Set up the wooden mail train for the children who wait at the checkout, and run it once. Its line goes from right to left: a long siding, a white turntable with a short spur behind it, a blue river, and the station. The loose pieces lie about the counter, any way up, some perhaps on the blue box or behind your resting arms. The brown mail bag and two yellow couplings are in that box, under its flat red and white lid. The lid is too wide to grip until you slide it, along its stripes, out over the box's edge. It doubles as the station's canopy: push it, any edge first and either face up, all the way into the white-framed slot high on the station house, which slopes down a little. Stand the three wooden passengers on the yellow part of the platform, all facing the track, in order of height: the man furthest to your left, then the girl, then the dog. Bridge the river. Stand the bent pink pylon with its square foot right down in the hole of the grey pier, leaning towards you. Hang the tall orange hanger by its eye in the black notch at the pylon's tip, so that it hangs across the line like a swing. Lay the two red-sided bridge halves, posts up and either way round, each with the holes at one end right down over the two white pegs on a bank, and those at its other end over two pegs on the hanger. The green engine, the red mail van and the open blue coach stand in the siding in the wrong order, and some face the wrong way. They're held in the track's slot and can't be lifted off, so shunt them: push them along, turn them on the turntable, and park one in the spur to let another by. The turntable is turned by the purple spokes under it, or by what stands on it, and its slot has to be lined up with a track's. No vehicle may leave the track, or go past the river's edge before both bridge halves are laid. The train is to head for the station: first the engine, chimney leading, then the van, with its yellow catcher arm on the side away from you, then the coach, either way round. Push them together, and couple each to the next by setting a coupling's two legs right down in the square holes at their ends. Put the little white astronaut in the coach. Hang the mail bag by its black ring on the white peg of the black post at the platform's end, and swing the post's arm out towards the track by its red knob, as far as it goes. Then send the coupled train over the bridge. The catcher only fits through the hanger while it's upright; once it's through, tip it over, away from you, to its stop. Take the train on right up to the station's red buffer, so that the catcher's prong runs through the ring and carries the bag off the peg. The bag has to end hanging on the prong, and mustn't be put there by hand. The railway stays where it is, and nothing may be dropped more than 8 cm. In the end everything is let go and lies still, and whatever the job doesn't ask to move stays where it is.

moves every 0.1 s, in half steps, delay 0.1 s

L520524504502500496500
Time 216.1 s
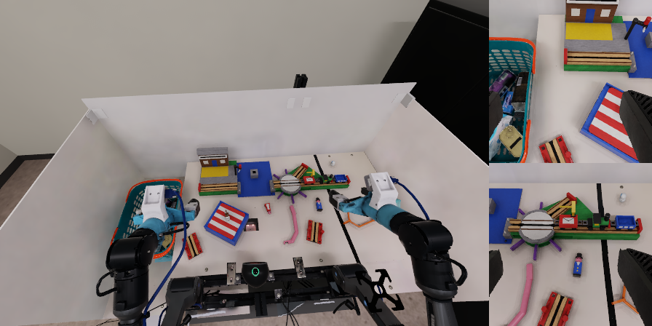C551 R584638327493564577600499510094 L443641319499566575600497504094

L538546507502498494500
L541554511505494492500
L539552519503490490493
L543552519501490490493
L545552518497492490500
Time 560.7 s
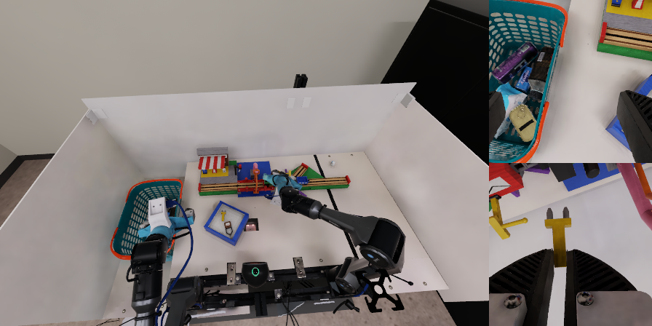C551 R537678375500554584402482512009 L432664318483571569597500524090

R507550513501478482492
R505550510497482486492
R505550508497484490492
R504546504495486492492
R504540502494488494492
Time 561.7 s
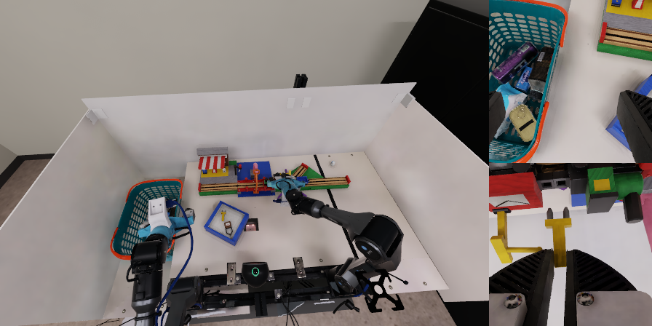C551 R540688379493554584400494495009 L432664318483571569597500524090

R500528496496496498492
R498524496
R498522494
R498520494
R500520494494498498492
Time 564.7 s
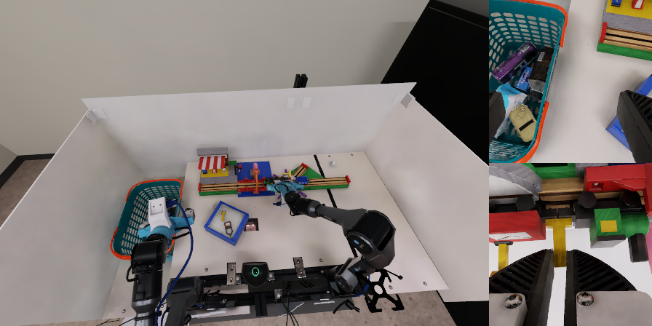C551 R540695379493558581400497494009 L432664318483571569597500524090

R500500500500500498513
R502500502500500498509
hold
hold
hold
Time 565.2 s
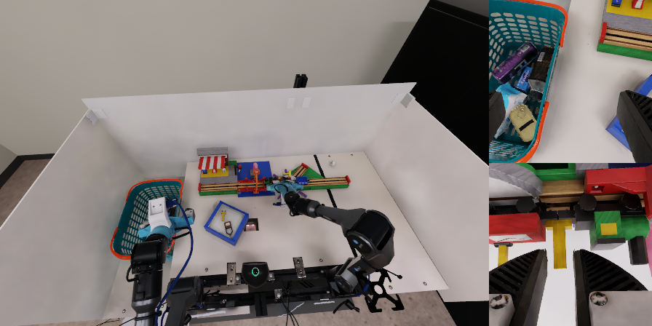C551 R540696379494558581400498494020 L432664318483571569597500524090

R501490486
R502482474
R502482474
R504482474
R504482476
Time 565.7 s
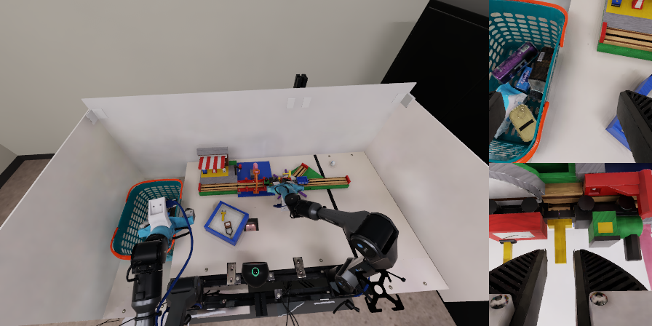C551 R540694375494558581400498494020 L432664318483571569597500524090

R502482476
R502484478
R502484480
R503486482
R503486482
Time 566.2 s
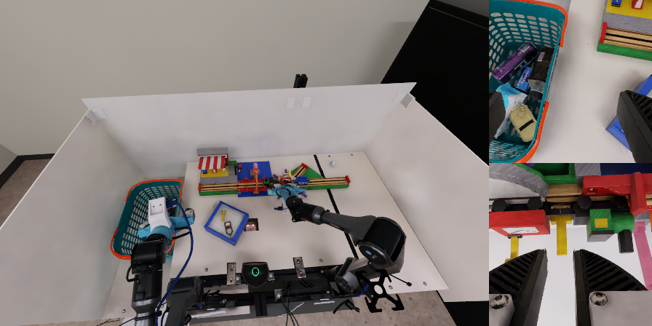C551 R540692371494558581400498494020 L432664318483571569597500524090

R501488482
R501490488
R500492494
R502492496
R500494498
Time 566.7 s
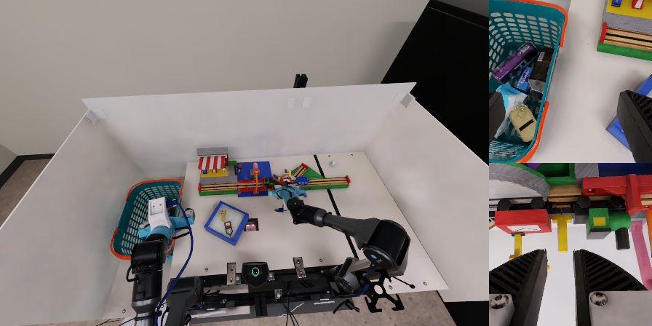C551 R541691369494558581400499494020 L432664318483571569597500524090

R500494498
R500496498
hold
hold
hold
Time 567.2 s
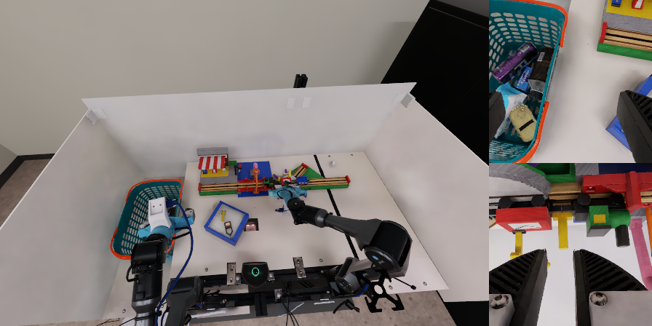C551 R541690369494557582400498494020 L432664318483571569597500524090

hold
R518502503497512514500
R536504507492522523500
R548506508489532533500
R550508508489534537500
R546508508489534539495
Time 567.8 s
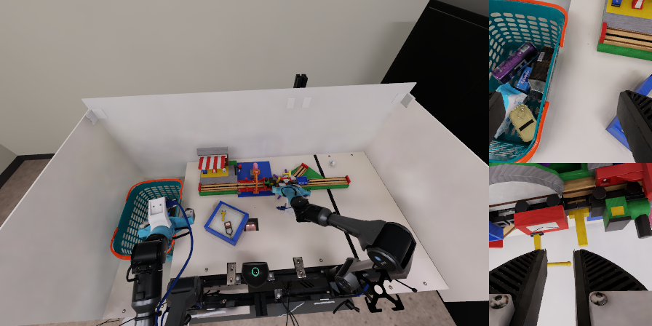C551 R547690370498559580401487507020 L432664318483571569597500524090

R544508507489532539495
R542508507487532539495
R542506507489532539500
R542504507489532539500
R539502511491532539500
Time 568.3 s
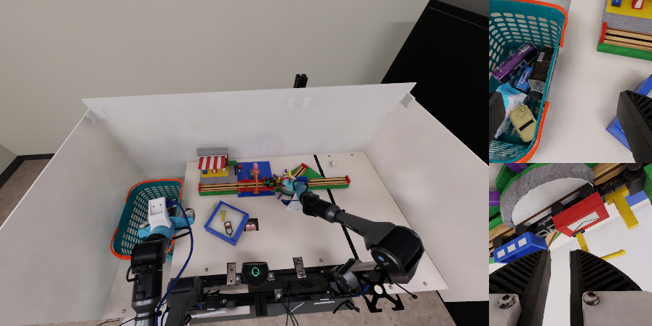C551 R560692371504566575414464536014 L432664318483571569597500524090

R537500513491532539500
R535496515493530538500
R535494517493530538495
R535494517493532540495
R535494517495532540500
